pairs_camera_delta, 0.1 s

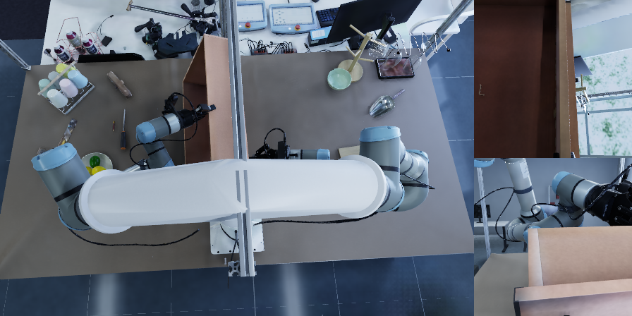R 49 3 1317, -97 0 26, 8 -95 30, 0. L -105 -209 1329, 78 -39 48, 38 -32 -87, 11. Camera 1633, 0 -31 -95

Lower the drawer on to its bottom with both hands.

R: position x=+17 y=+1 z=+8 rotation rx=+0.0 ry=-0.1 rz=+0.1 grip=+1 | L: position x=+23 y=+0 z=+4 rotation rx=+0.0 ry=-2.8 rz=+1.0 grip=-10
